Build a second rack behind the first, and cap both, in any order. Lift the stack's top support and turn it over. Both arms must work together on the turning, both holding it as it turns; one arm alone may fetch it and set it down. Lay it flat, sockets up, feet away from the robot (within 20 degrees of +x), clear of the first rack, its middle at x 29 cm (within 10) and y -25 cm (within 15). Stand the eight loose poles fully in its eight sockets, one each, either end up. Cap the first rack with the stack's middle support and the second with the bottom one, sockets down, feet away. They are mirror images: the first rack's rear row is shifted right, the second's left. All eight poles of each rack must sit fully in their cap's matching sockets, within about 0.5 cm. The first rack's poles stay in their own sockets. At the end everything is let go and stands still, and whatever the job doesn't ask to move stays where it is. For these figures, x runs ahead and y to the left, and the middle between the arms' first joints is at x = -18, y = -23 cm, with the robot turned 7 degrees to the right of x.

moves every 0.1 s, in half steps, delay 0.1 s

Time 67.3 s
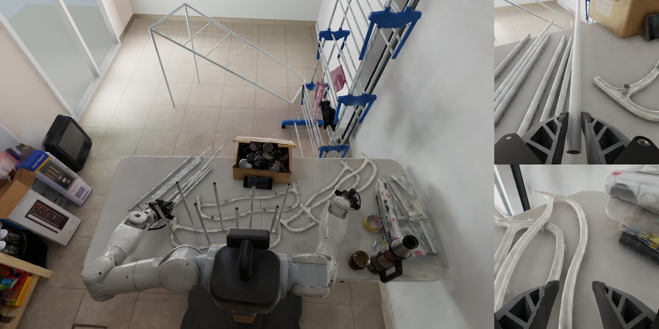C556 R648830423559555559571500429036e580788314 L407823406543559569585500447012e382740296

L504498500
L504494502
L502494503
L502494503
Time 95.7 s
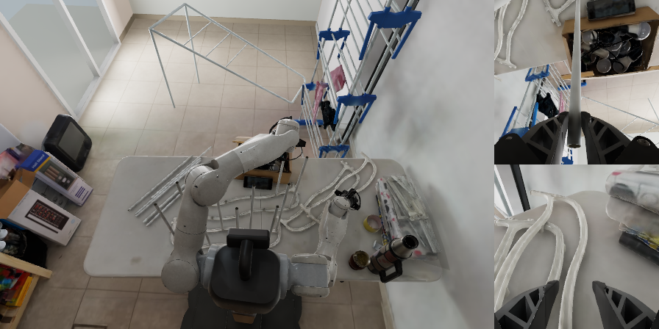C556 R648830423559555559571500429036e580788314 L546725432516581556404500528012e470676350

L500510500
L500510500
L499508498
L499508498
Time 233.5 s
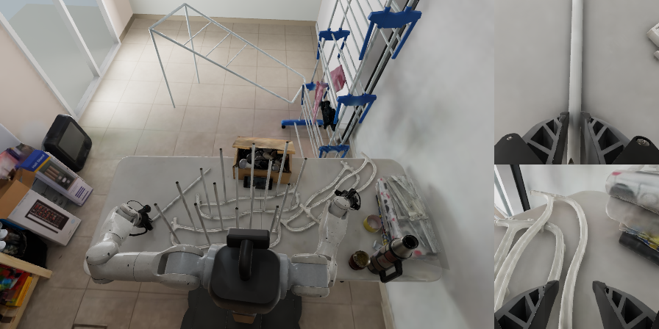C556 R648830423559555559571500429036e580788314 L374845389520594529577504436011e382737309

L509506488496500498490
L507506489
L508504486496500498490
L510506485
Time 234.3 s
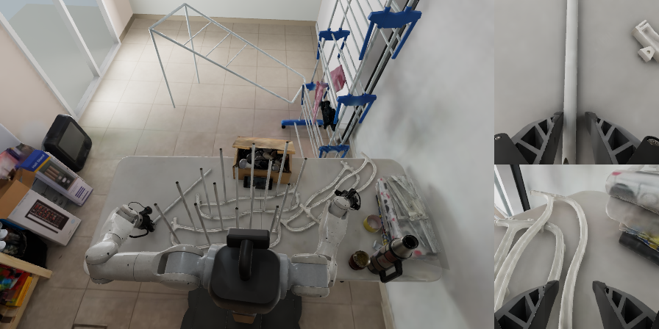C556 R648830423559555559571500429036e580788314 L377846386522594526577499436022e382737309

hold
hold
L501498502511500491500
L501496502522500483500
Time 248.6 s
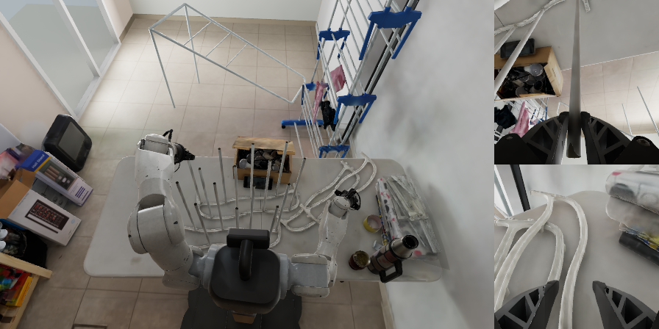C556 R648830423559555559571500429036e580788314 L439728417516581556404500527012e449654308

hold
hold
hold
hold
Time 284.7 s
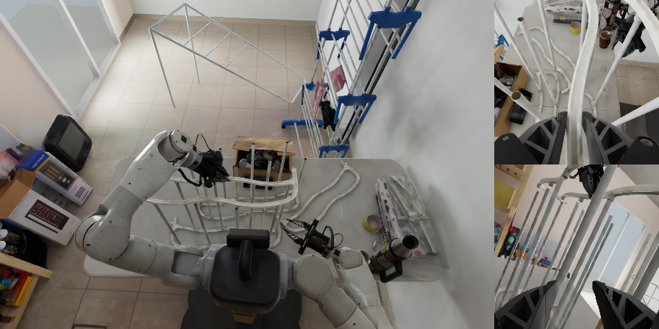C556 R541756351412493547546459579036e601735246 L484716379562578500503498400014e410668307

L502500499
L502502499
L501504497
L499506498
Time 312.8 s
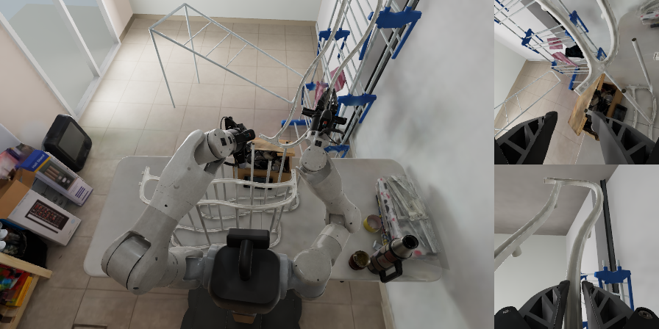C556 R572654431527459587596505473015e594742352 L504677399542562567531559426035e440656288

L502496499
hold
hold
hold
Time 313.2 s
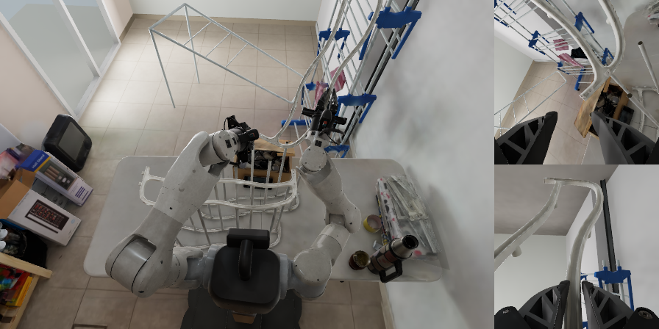C556 R572654431527459587596505473015e594742352 L505675399541560569532561428035e443656288

hold
L509492508502500499500e506498506
L532470532509500492500e519494521
L564442563518502483500e535490542
L589418583525502474500e549488562
L610402596530502467500e560492576
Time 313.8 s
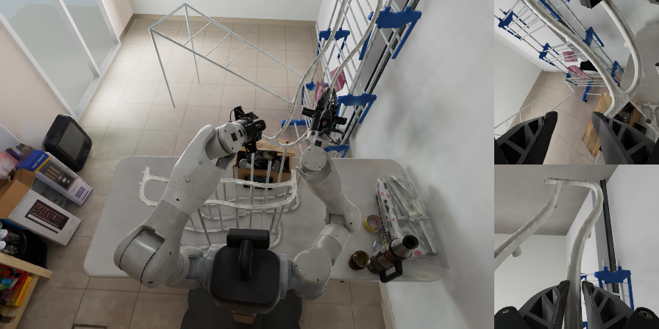C556 R572654431527459587596505473015e594742352 L514666408547549574537564433035e448655294

L624396600532502459500e568500586
L626398596530500453500e573508592
L618406585526498448500e572518590
L605422571520496447500e569528585
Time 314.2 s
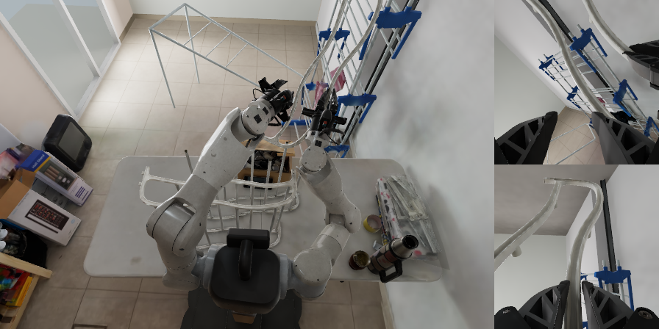C556 R572654431527459587596505473015e594742352 L539645428557514581559562448035e462656311

L587442559514496448500e562532575
L565460546508496454500e554534562
L541476532503496466500e539528544
L525488516502498480500e524518526
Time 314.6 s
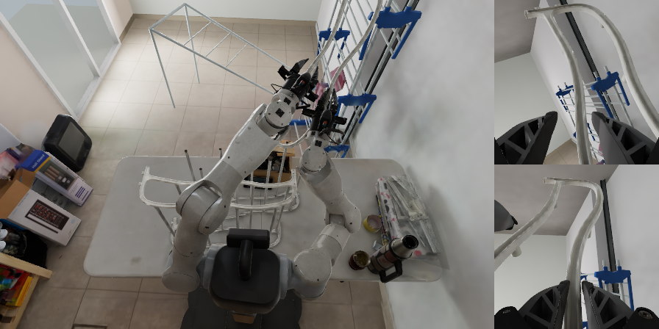C556 R572654431527459587596505473015e594742352 L555634440554487583579542455035e473661325

L510496506500500493500e509508511
L504500502
hold
hold
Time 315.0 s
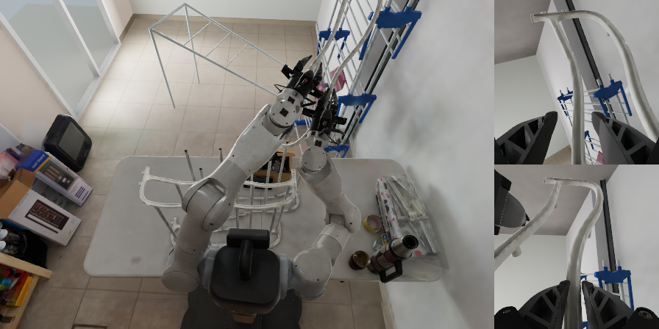C556 R572654431527459587596505473015e594742352 L557632441552483583582537456035e476663327

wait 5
L505502504
L508504509
L508506509
L502504508e489504520
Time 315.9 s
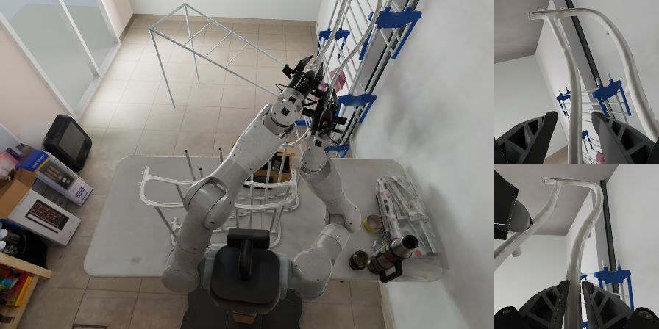C556 R572654431527459587596505473015e594742352 L558633442553483583582537456035e476664329

L504504507e485504522
L502502508
L504502507
L504502507
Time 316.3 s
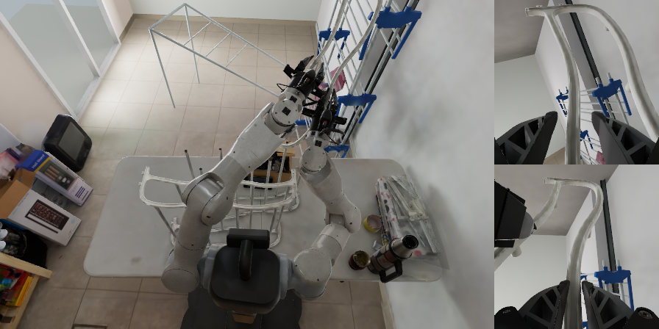C556 R572654431527459587596505473015e594742352 L559634444553483583582537456035e475665332

L504504507
L502504508
L500504509e493506516
L500506509e492506518
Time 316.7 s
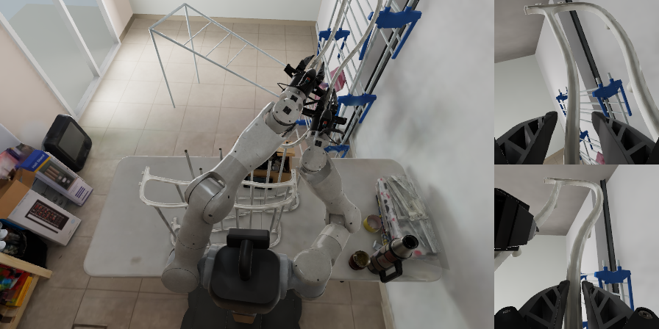C556 R572654431527459587596505473015e594742352 L560635445553483583582537456035e476666334

L498502508
L499502505
L500502507
L502504508
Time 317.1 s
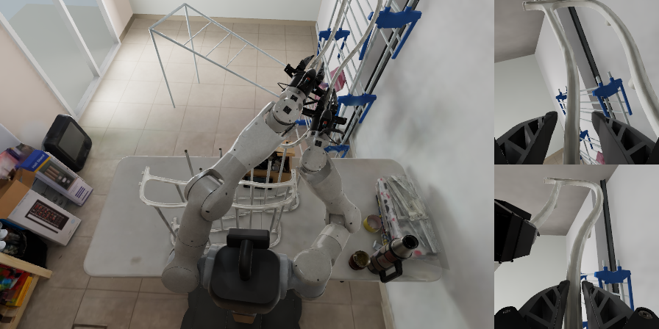C556 R572654431527459587596505473015e594742352 L560635447553483583582537456035e475667336

L501504506
L499502503
Le493502508
L500500500500500500465e493502508
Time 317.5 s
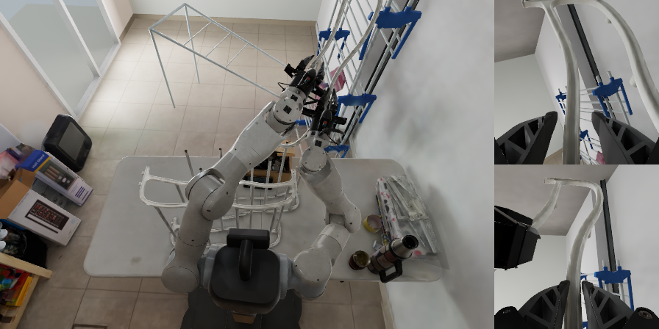C556 R572654431527459587596505473015e594742352 L560636447553483583582537456035e476668337

L497500502497500499465
L497498502500500500479
L502500499500502500486
L502500499500500500486
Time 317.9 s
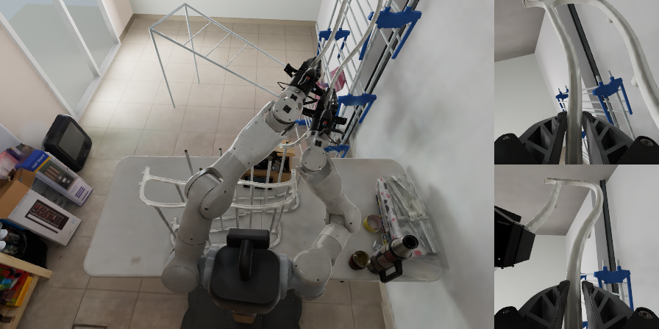C556 R572654431527459587596505472015e594742352 L560636448553484583582537456014e475668338

L502500499500500500486
hold
hold
hold
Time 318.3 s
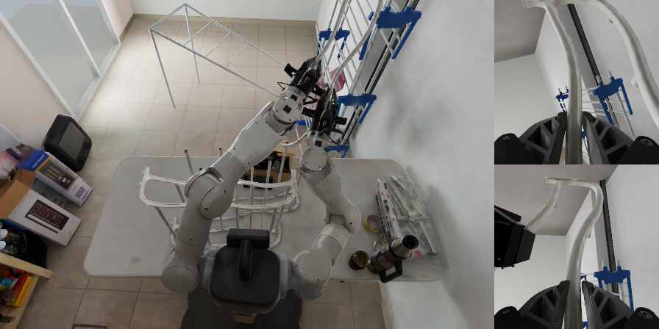C556 R572654431527459587596505472015e594742352 L560636448553484583582537456014e475668338

hold
R497500499500498500522
R497500499500498500522
R500500500500500500517
hold
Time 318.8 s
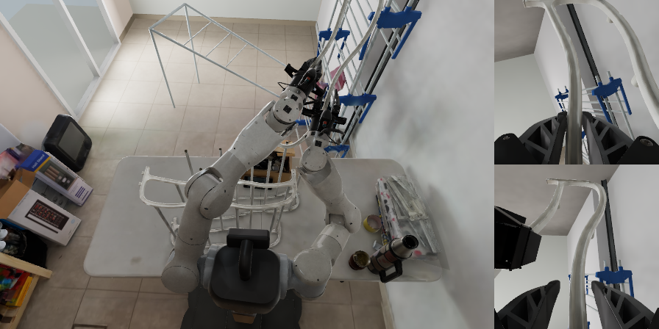C556 R572654431526459587596505473035e594742352 L560636447553484583581537455014e475668338

hold
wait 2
R499504489
R498506480
R497504486
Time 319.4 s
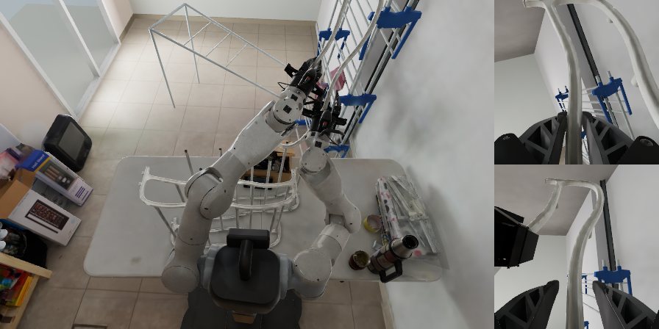C556 R572654430527459587596505473036e594742352 L560636447553484583581537455014e475668338

R497502486
R496504481
R496502484e514494492
R503504489e518492487
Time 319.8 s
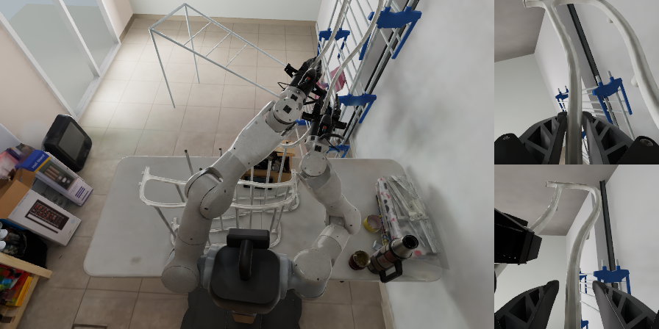C556 R571655427527460587596506473036e595743351 L560636448553484583582537455014e475668338

R505502488
R506504490
R508504491
R508504493
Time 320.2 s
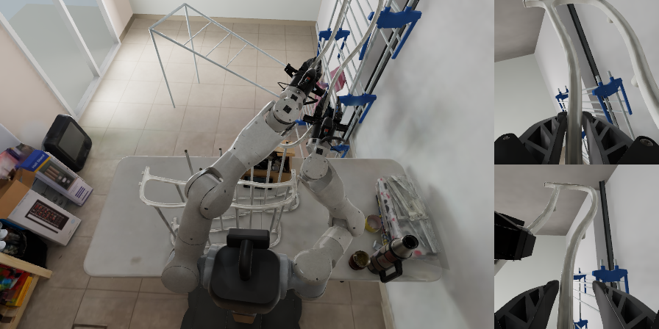C556 R573656425527459587596505473036e598743348 L560636448553484583582537455014e475668338

R506504494e517492486
R504504495e520490486
R503502494
R500502493
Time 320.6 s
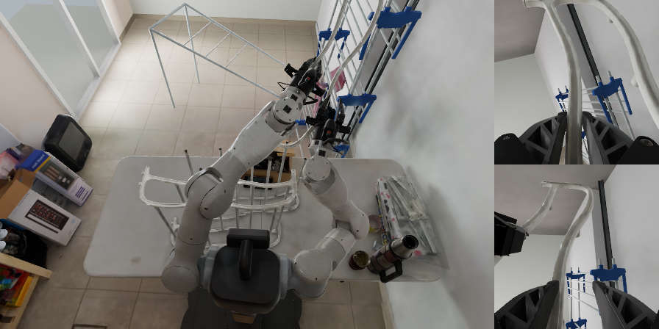C556 R574656424527460587596505473036e601742346 L560636448553484583582537455014e475668338

R503504494
R506502494
R506502494
R505502493
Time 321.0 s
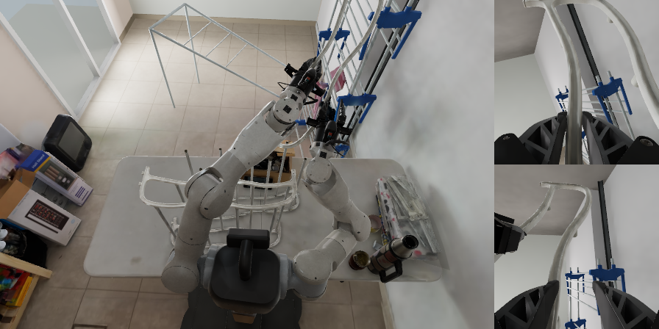C556 R576657423527459587596505472036e602743344 L560636448553484583582537455014e475668338

R503504494e515492487
R503504494e517492486
R503502494
R500500496
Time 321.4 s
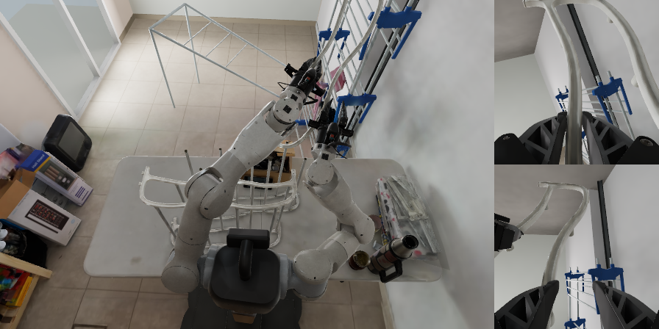C556 R577658421527460587596505473036e604742342 L560636448553484583582537455014e475668338

hold
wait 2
R502500499e500500500
R508500498501504497500e501504497
R514500497504508495500e500508496
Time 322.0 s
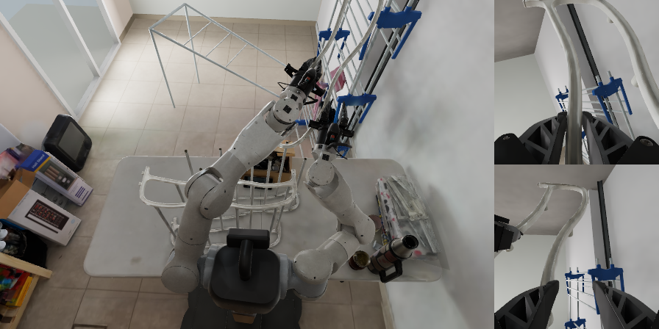C556 R577658421527459587596505472036e605743342 L560636448553484583582537455014e475668338

R518500495505510493500e500514493
R524502493507512492500e501518490
R529500490507516489500e502520487
R530504488508520486500e503524485
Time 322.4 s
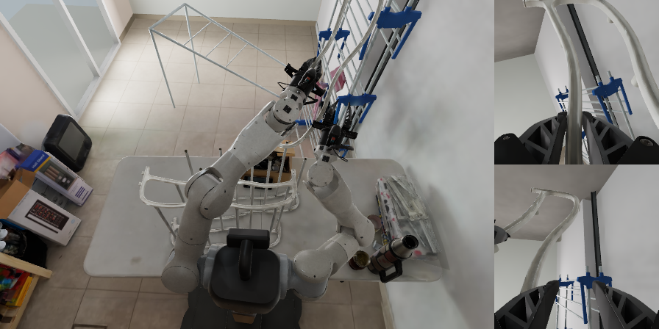C556 R582657419532453582593501464036e605745340 L560636448553484583582537455014e475668338

R531504485509522483500e502526483
R530506483508522482500e502528480
R529508479507524480500e503528477
R527510478505526476500e502530476
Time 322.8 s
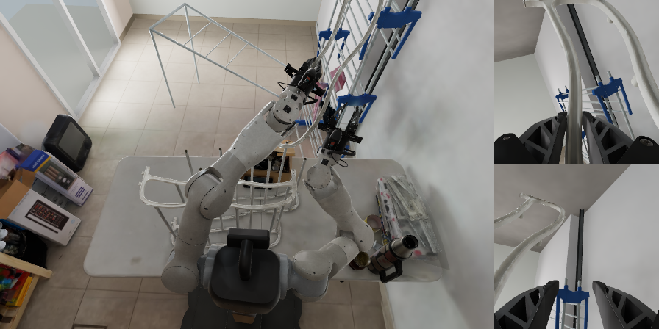C556 R589657415539443572585493448036e605751337 L560636448553484583582537455014e475668338

R522512478504528475500e502530476
R519514477504528475500e503528473
R512514477503528473500e503526473
R508514477500528472500e502524471
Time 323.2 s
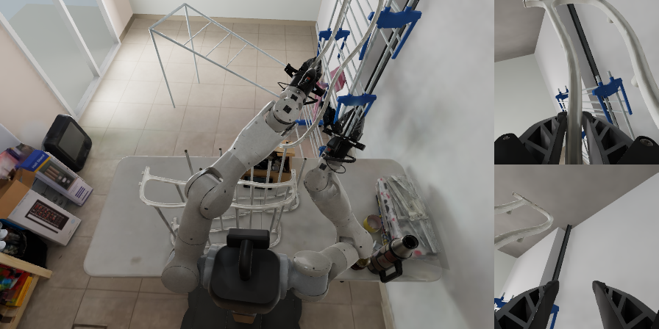C556 R593658409541432561570481431036e606756331 L560636448553484583582537455014e475668338

R504516479499528473500e502524471
R502518480499528473500e502522471
R499518482499526473500e502520471
R496518484498524476500e503518473
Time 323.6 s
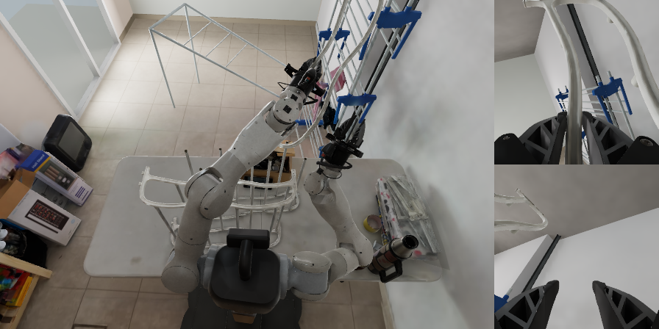C556 R594660404538423552548469418036e606761326 L560636448553484583582537455014e475668338

R493516488497520479500e502514476
R494516490496518481500e501512478
R495514491497518483500e501510481
R494512494497514486500e501508486
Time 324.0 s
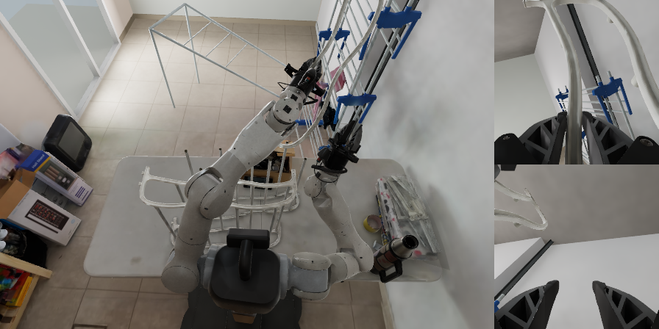C556 R592663401533418547530461413036e607764321 L560636448553484583582537455014e475668338

R496510498497510490500e500506488
R498506497499506494500e500502493
Re501500497
hold
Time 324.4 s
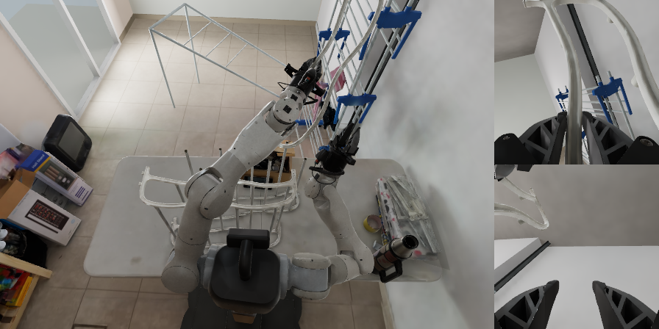C556 R591665400530417546521459412036e607765319 L560636448553484583582537455014e475668338

hold
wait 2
R503502498502504499500e501500497
R513508490504516491500e506498487
R522522483505530481500e514496471
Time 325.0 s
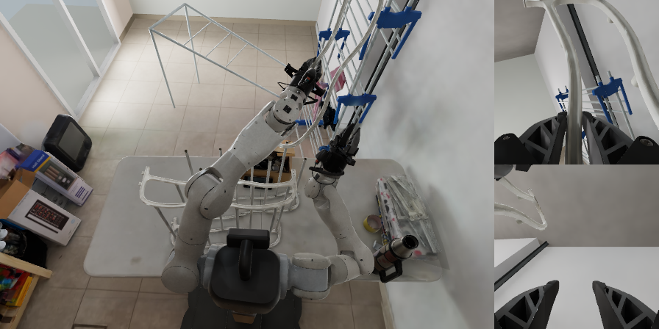C556 R592665399530415544518460410036e607765318 L560636448553484583582537455014e475668338

R520534475511542471500e517494458
R503546468513548458500e521488451
R478560469512548445500e526482444
R451578470514544432500e526476441
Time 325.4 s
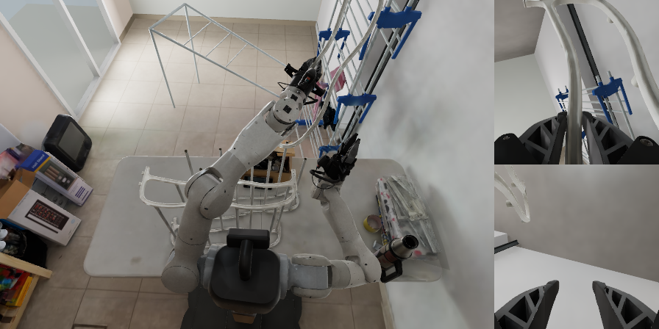C556 R592671391517405527480470407036e611762310 L560636448553484583582537455014e475668338

R426600475513536421500e524470445
R408626481508524417500e524464449
R406650480504512415500e521460456
R414666478501504417500e519460464
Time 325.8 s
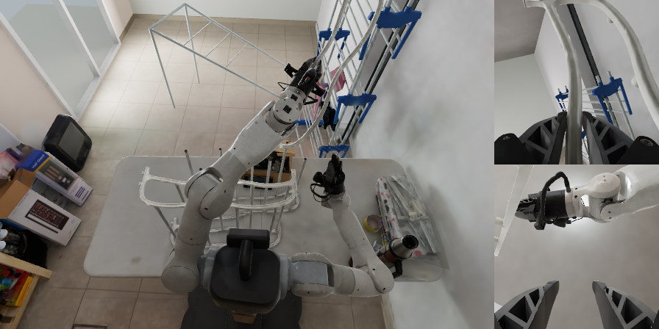C556 R574693384464408517451503413036e616756299 L560636448553484583582537455014e475668338

R432666474497496426500e515462473
R453650470495490438500e512468481
R472618472495490455500e509476488
R487572482496494472500e505484493
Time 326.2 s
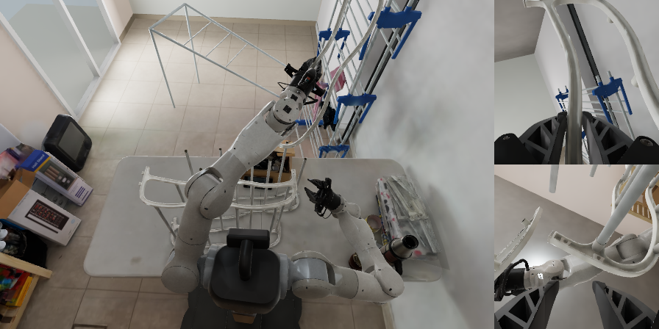C556 R560725378423438514463526411036e619749294 L560636448553484583582537455014e475668338

R496528493499498489500e502494496
R500506500
hold
hold
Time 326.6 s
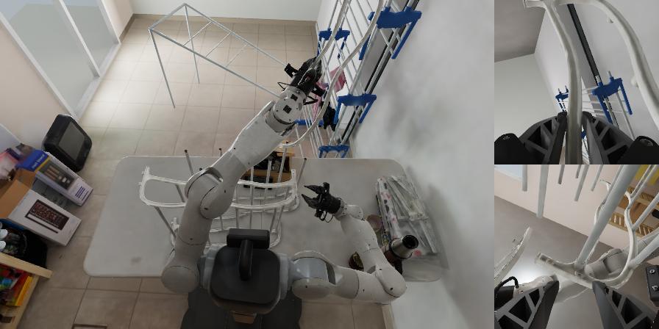C556 R559731376418445513467528410036e620748293 L560636448553484583582537455014e475668338

hold
hold
L500504500499502503490e497498499
L499518498496506509490e490494499
L496536498490510519490e481490495
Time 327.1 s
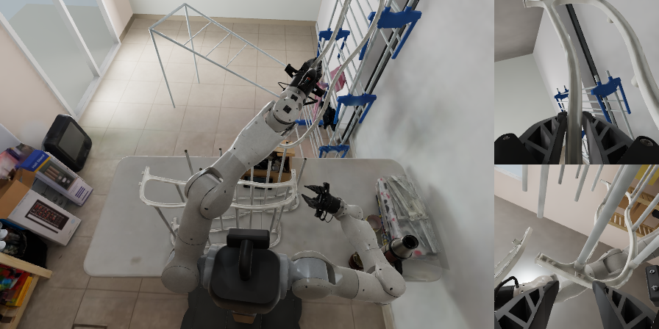C556 R559731376418445513467528410036e620748293 L561637447555485583580538454014e474668338

L488554495486514524490e473486493
L481570488482518529490e466482489
L469586483475520533490e463482487
L460594474470520533490e462482485
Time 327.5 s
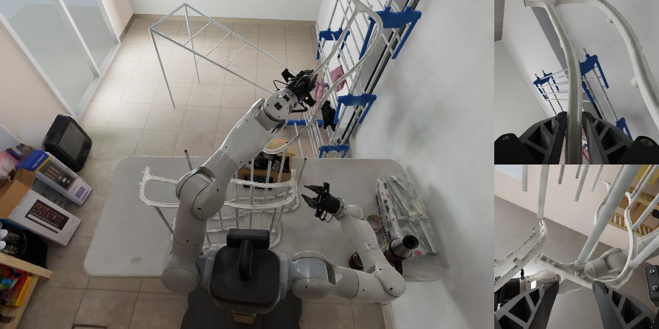C556 R559731376418445513467528410036e620748293 L559650445565507575565546440014e469665336

L449596467469518530490e461482483
L445594460467518526490e461484483
L446584457468516521490e464488486
L450568457472512516490e470490487
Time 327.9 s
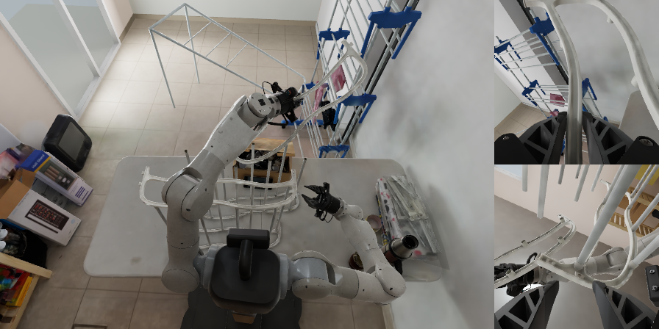C556 R559731376418445513467528410036e620748293 L549670437571537560545541421014e461662333

L459550464477510513490e478492490
L474530478485506506490e488496495
L488510495e495498499
hold
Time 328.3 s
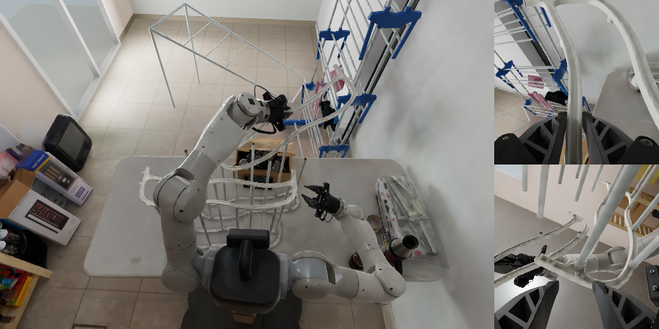C556 R559731376418445513467528410036e620748293 L542679431571550550537533413014e457660331

hold
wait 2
L496506498498502501490e497500502
L486524492493508504490e489502509
L470548485486518508490e478506517
